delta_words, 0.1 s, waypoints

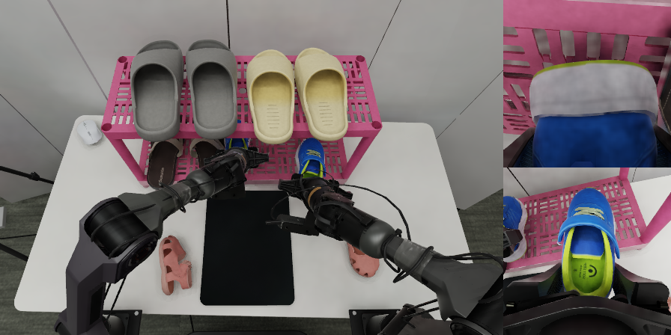R 148 697 323, -1 77 64, 98 13 -13, 57. L -25 756 431, 7 79 61, -99 10 -3, 57. Camera 866, 1 89 46, 100 -1 0

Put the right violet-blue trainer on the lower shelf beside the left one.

R left 1 up 1 near 1 tipaway 0 close 40 L right 3 down 19 near 1 tipaway 0 close 40
